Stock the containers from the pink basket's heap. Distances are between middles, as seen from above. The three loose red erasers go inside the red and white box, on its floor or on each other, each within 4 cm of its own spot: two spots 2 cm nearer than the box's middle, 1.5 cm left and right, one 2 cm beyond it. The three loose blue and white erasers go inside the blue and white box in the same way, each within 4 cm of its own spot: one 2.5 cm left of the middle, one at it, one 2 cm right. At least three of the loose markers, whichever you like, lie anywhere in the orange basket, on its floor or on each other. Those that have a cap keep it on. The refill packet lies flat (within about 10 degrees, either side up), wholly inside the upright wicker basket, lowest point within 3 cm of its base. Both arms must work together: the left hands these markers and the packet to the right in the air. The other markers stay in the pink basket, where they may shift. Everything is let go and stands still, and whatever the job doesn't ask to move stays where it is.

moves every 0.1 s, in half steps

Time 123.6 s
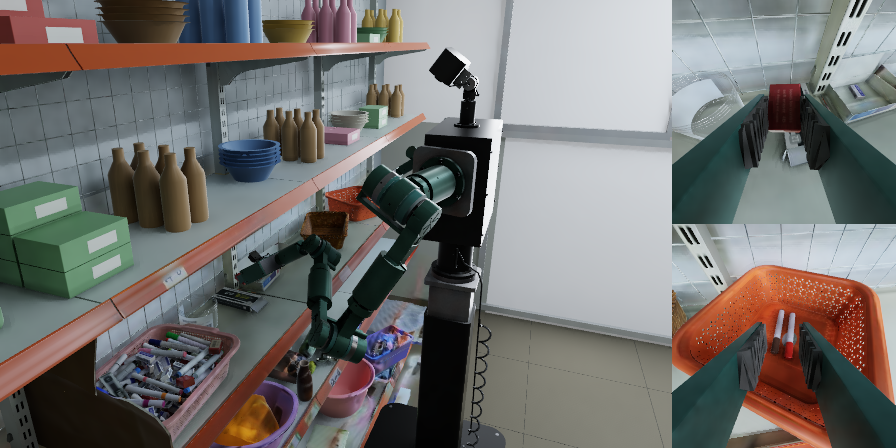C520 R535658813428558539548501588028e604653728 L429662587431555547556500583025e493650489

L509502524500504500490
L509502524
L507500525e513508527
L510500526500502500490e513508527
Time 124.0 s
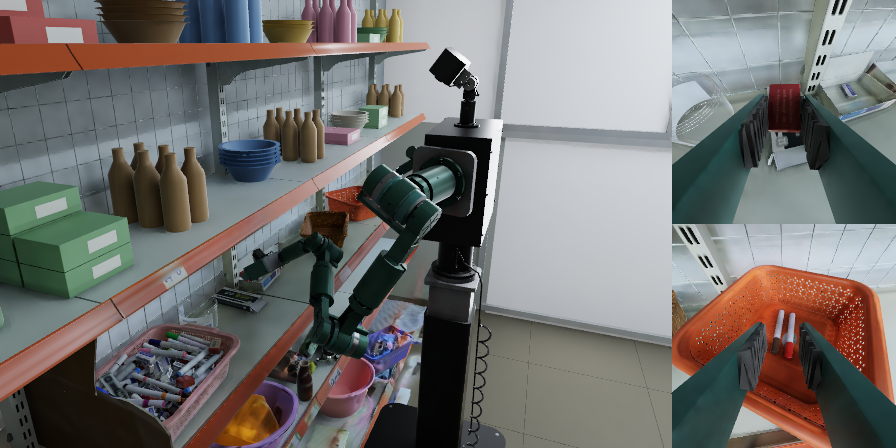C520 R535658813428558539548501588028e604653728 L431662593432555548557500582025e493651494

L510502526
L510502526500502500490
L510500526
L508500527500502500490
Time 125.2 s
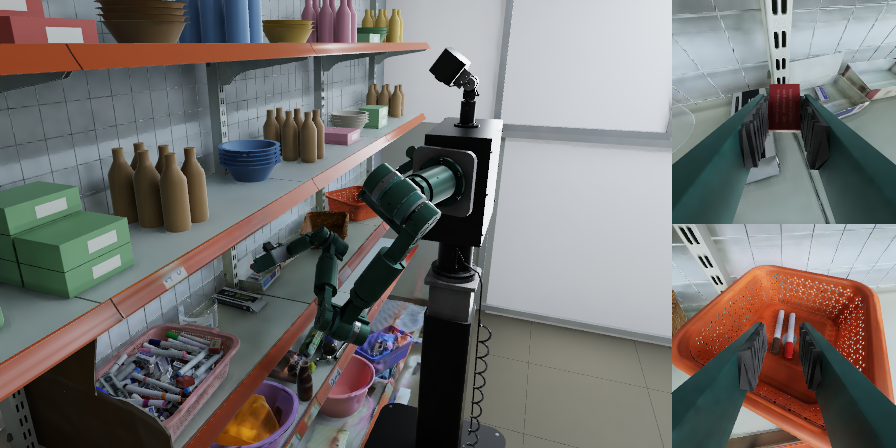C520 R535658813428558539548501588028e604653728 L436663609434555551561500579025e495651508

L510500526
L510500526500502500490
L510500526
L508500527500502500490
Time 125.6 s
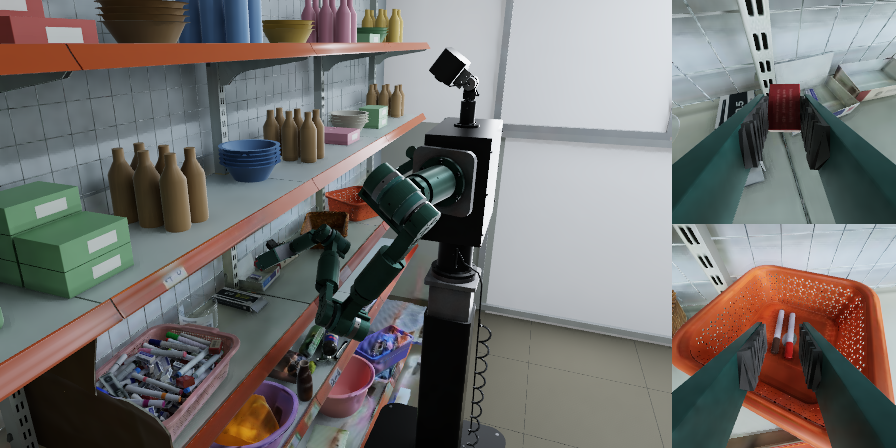C520 R535658813428558539548501588028e604653728 L438663615435555551562501578025e495650512

L508500527
L510500526500504500490e512502521
L510500526e514502520
L510502526
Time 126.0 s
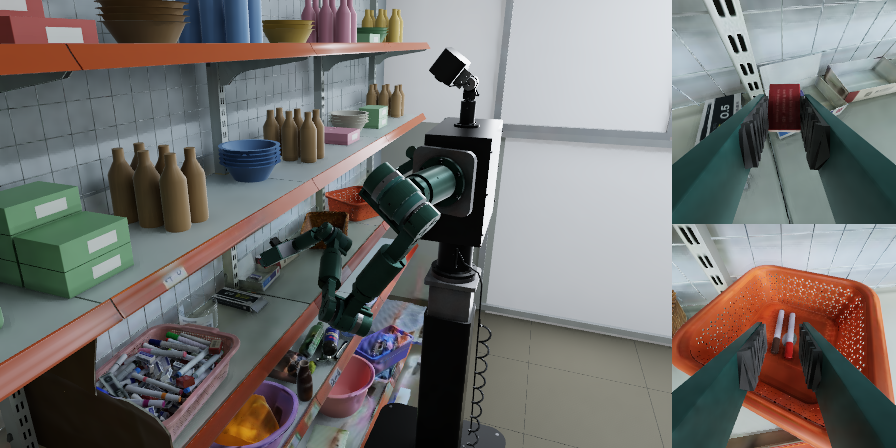C520 R535658813428558539548501588028e604653728 L440664621436556553564501577025e497650517

L510502526502502499490
L508500527
L510500526500502500490
L510500526
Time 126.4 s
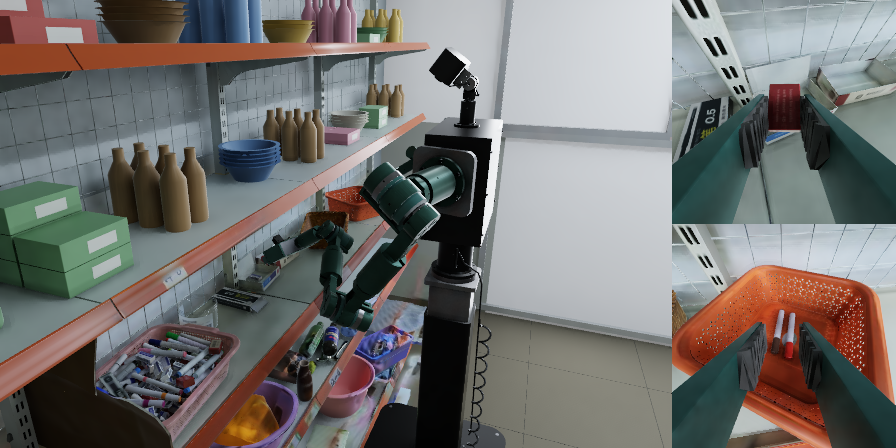C520 R535658813428558539548501588028e604653728 L442664626436555554565500576025e497649521

L508500527500502500490
L510500526
L510500526500504500490
L510500526
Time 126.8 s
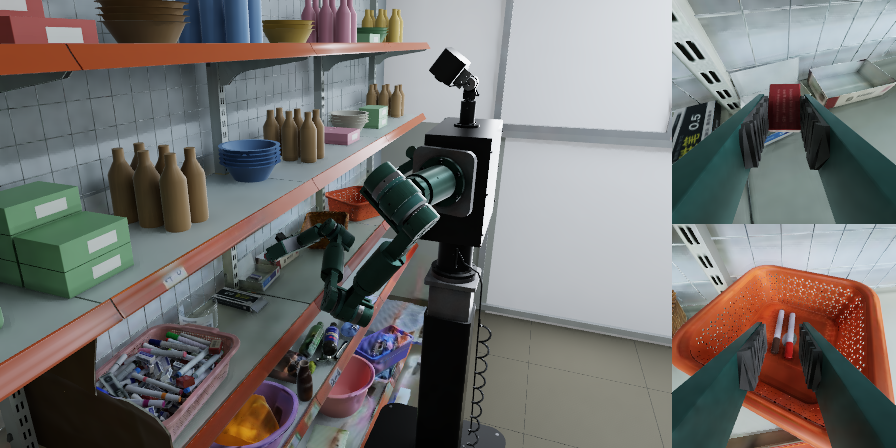C520 R535658813428558539548501588028e604653728 L444664632437555555566500575025e498648525

L508500527
L511500528502502499490
L510500526
L507500525500502500490
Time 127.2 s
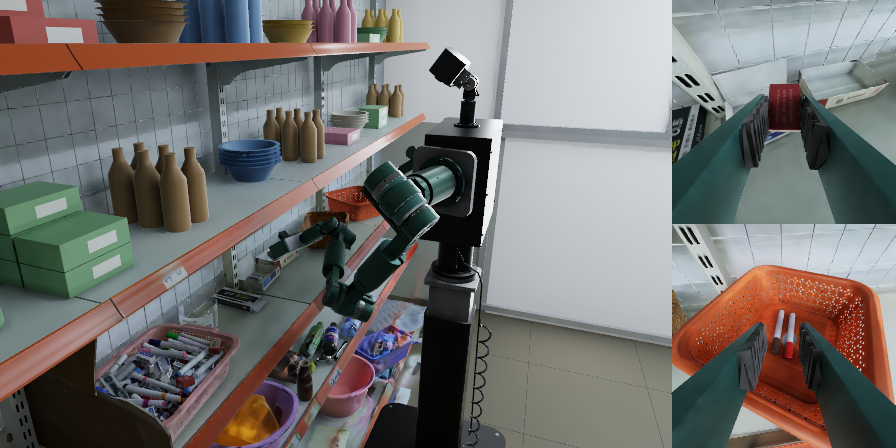C520 R535658813428558539548501588028e604653728 L446665638438555556567500574025e498646529

L510500526
L510500526500504500490
L510500526e486486513
L507500525e485486516
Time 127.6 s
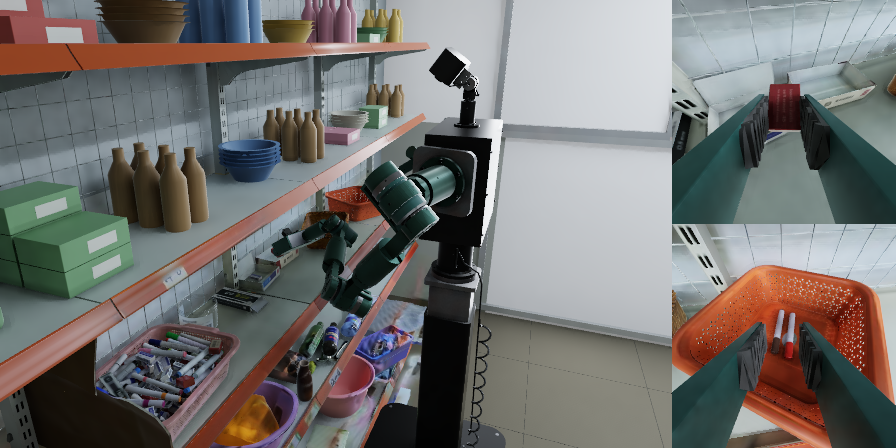C520 R535658813428558539548501588028e604653728 L448665644440555557569500573025e498644533

L502500514
L504500514
L508500518500502500490
L508500518
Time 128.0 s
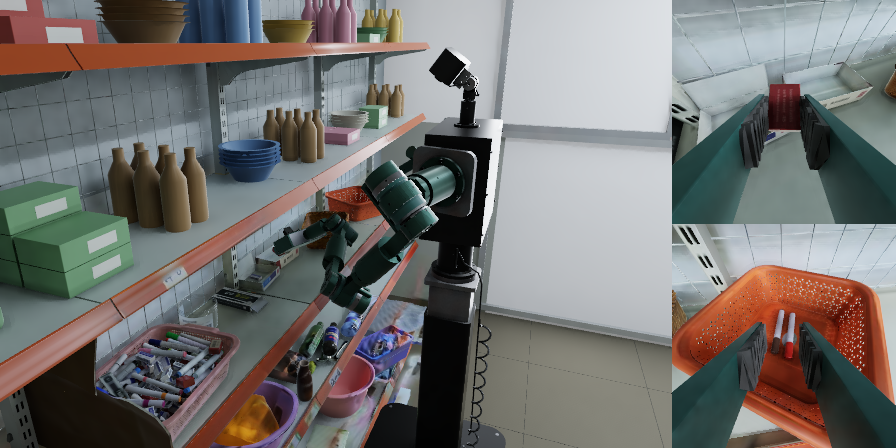C520 R535658813428558539548501588028e604653728 L449665647440555558569500572024e497643535

L506500517e486488509
L505500515500502500490e481486507
L501500513
L503500512
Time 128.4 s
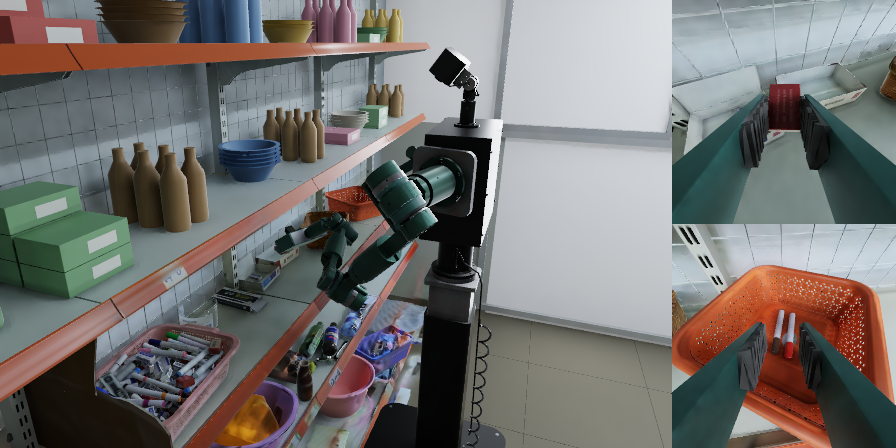C520 R535658813428558539548501588028e604653728 L450665650440555558570501571024e495640538

L505500511
L505500511
L503500507e485490500
L503500507502502499490e482490500
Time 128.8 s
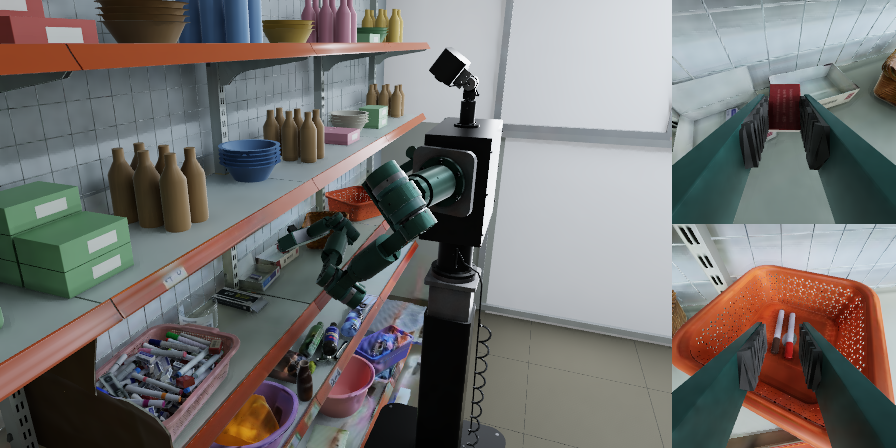C520 R535658813428558539548501588028e604653728 L452665653441555559571500571024e495639539

L501500506
L501500506
L502500508
L504500509
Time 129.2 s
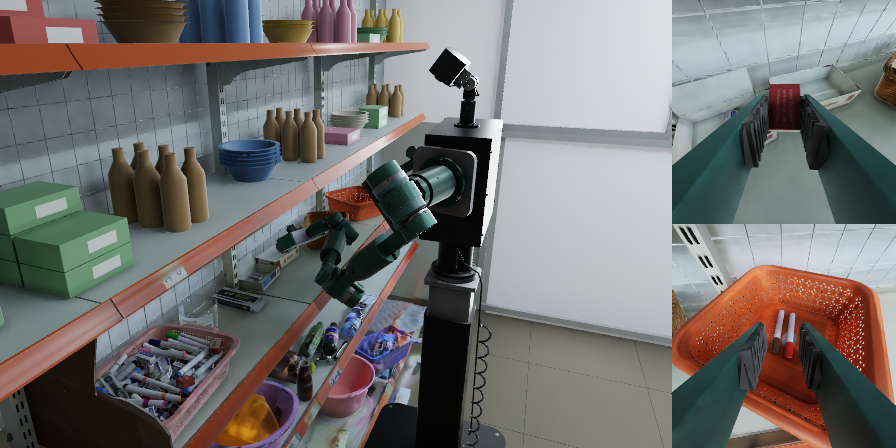C520 R535658813428558539548501588028e604653728 L451665653441555559571500571024e494638540

L504500509e486488504
L502500508e482486504
L501498506498502501490
L502498508
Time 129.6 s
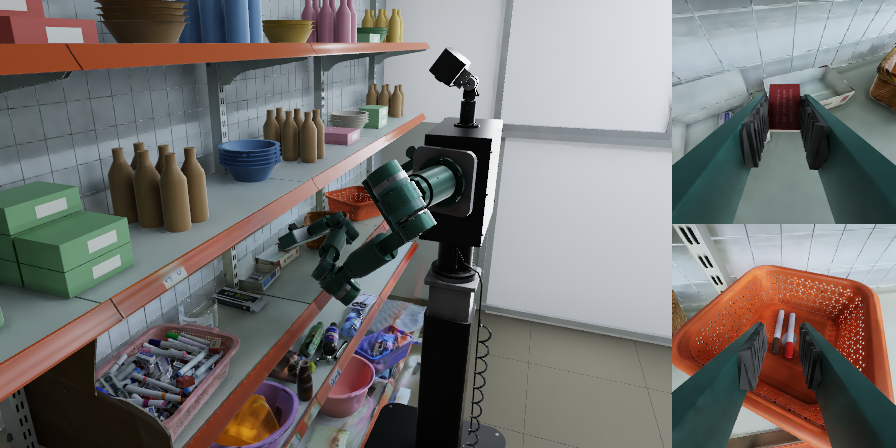C520 R535658813428558539548501588028e604653728 L452665655441555559571500570024e492636541

L503500507
L502500504
hold
hold
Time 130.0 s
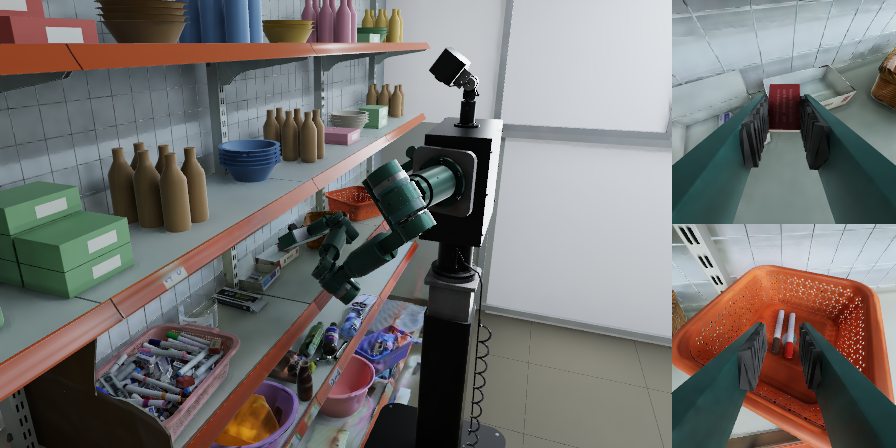C520 R535658813428558539548501588028e604653728 L452665656441555559571500570024e492636542

hold
L493504510502502499490
L487506519502506499490
L486504522502506499490
L486504522502504499490
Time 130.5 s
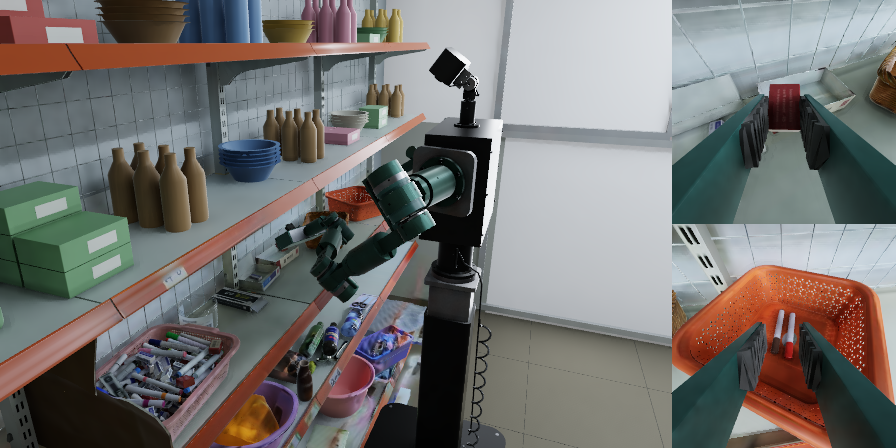C520 R535658813428558539548501588028e604653728 L450666660444555562573499568024e491634543

L486506522502504499490
L486506522501506497490e482480508
L484506523501506497490e480478509
L483504521502504499490
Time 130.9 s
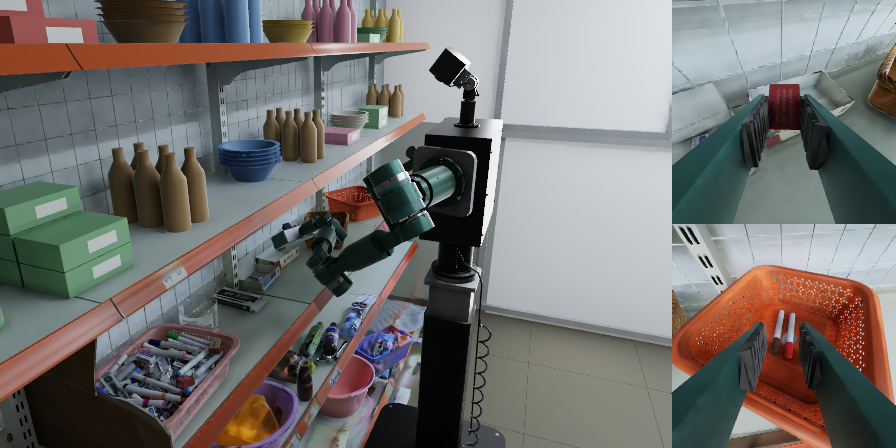C520 R535658813428558539548501588028e604653728 L447667665447555565576497565024e489630545

L488506521502504499490
L488508521501506497490
L486508522501506497490
L484508523502504499490
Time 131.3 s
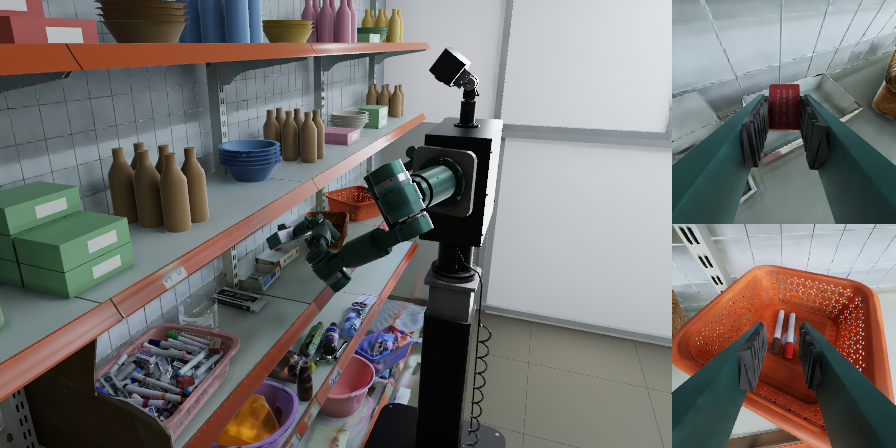C520 R535658813428558539548501588028e604653728 L443670669450555567578495562024e488628548

L488508521502504499490
L491510518502504499490e493482512
L492512515501504497490e492482511
L492512515
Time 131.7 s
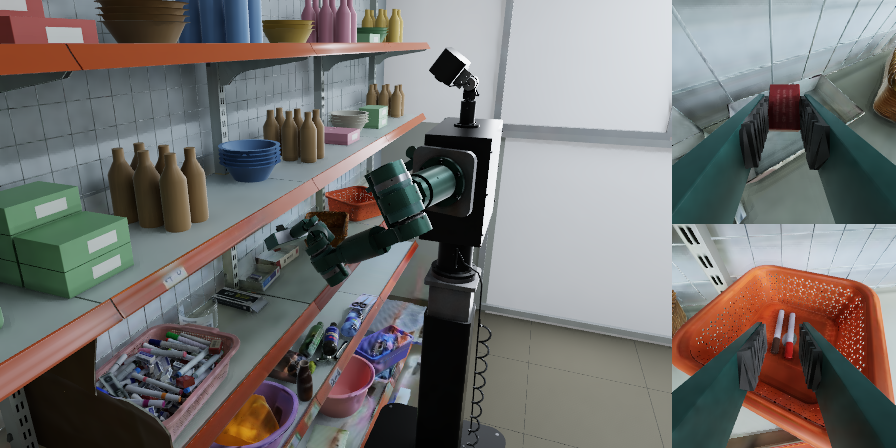C520 R535658813428558539548501588028e604653728 L441672673453555569580494560024e488625551

L491510513502504499490
L493510512
L493508510
L497506508
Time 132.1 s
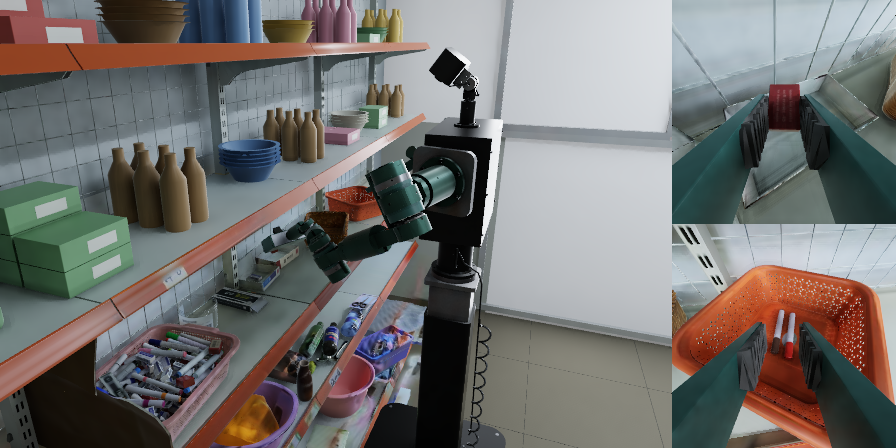C520 R535658813428558539548501588028e604653728 L439674675454555570581493558024e489623554

L498506505500502500490
L500510504e495490504
L498510505e496490506
L497506504
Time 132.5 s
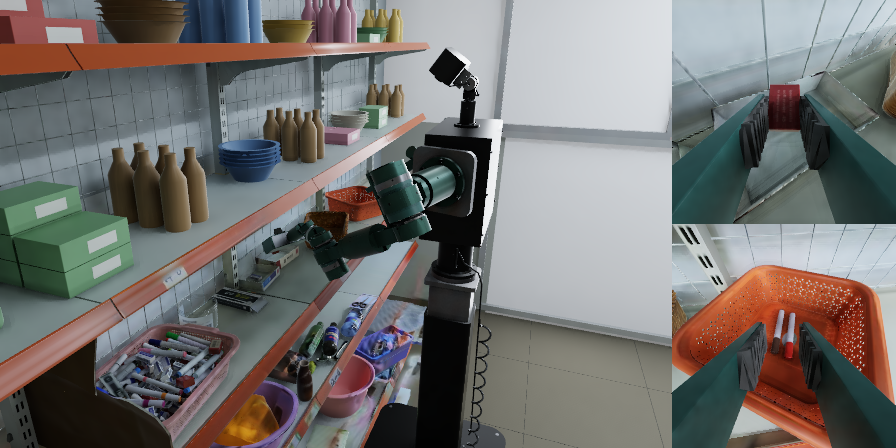C520 R535658813428558539548501588028e604653728 L440676677455555571582493557024e490622555

L497506504500502500490
L497508504
L499508503
L499506503
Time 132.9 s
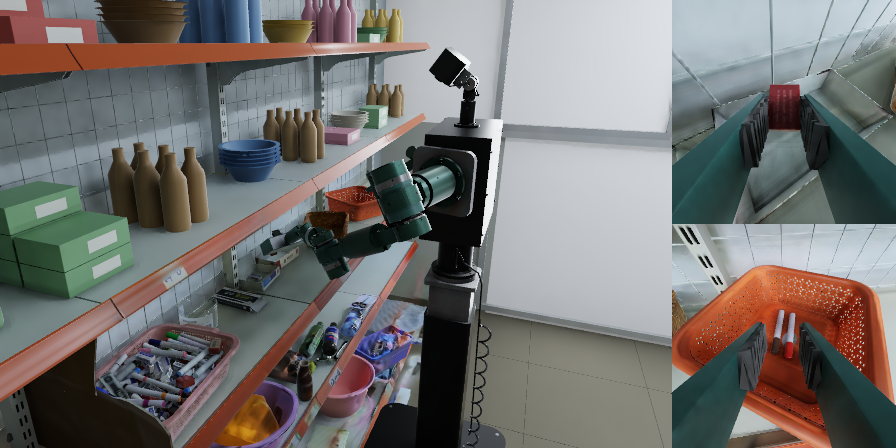C520 R535658813428558539548501588028e604653728 L438678677456555571582493557024e491621557

L499506503
L501506502
L503508501e496496502
L500508500e496494502
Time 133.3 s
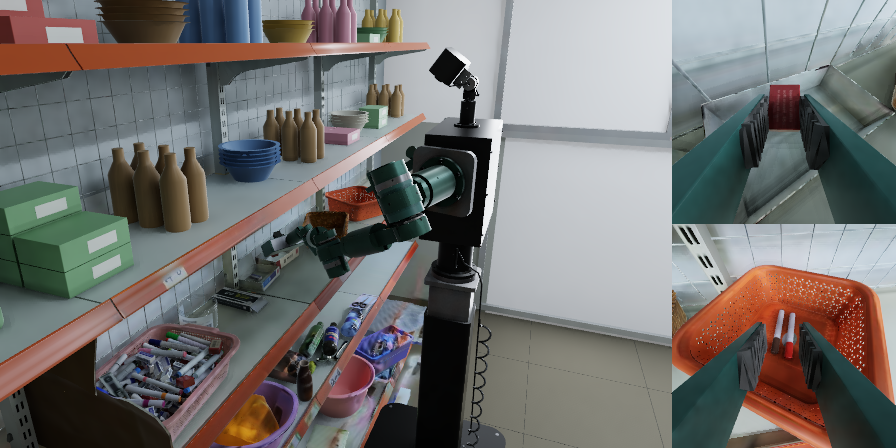C520 R535658813428558539548501588028e604653728 L439679678456555571582493556024e492621558

L498508501
L498508501
L501504502
L503502501502500499514
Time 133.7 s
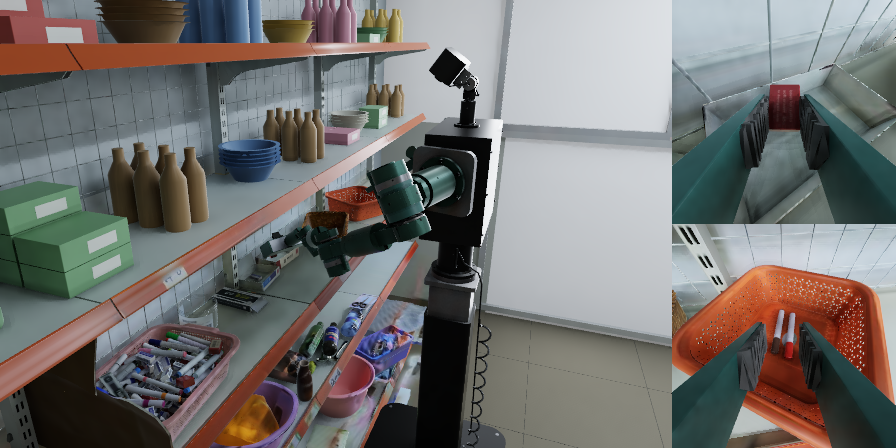C520 R535658813428558539548501588028e604653728 L438680678456554571582493557026e493620559

L500500500502500499512
L499500498500502500508
hold
hold
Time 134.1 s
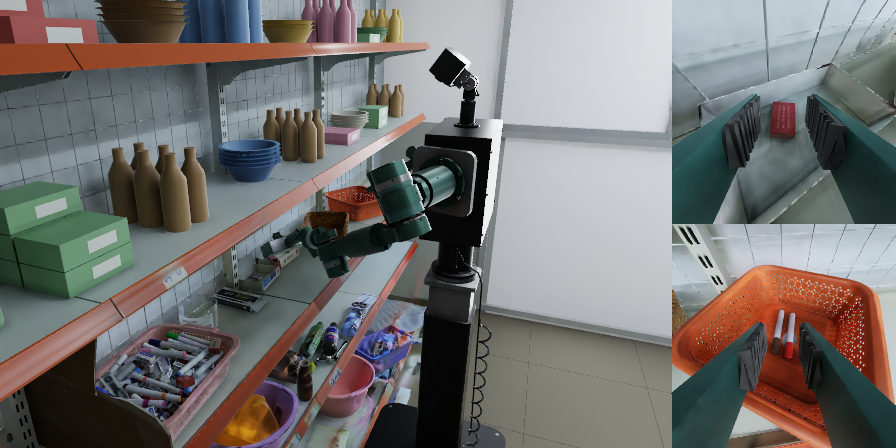C520 R535658813428558539548501588028e604653728 L439680678456554572583493556036e493621558

hold
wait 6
L500488500504500503500
L500476500509498505500
L502474495510498507500
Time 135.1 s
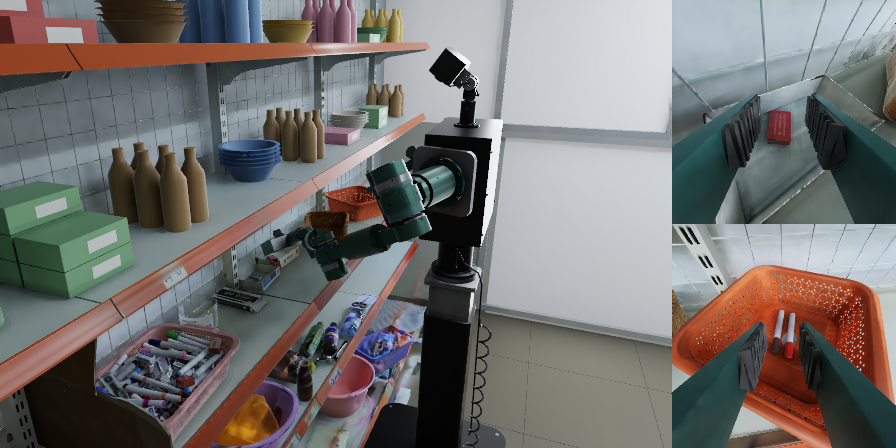C520 R535658813428558539548501588028e604653728 L440676678455550574583492556036e490622555

L506478489508498507500
L504478485508498507500
L504484489507498506500
L507490486504496505500
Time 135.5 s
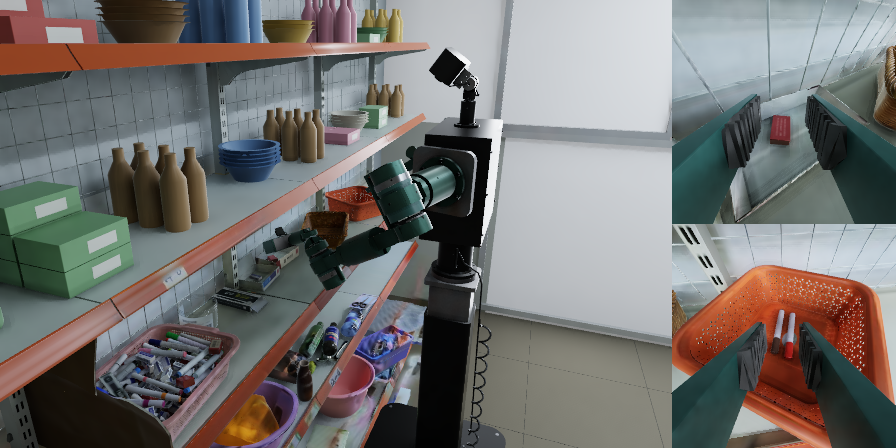C520 R535658813428558539548501588028e604653728 L441672676452543576582492556036e487626549

L513490481503496505500
L514490478503496505500e484510475
L511490477504496505500e485508476
L511490477503496505500
